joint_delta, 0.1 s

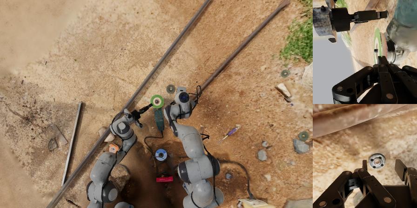R joints -5 38 -7 -103 9 142 -33, 645 -438 23, 3 1 -100, -23 97 1, 53. L joints -3 67 -40 -73 -79 146 53, 687 -232 105, 19 -96 -20, 9 22 -97, 1. Camera 609 -252 1548, 5 -2 -100, -39 -92 0

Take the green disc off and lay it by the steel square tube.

R502479496484495487502501 L521441484446482509494499
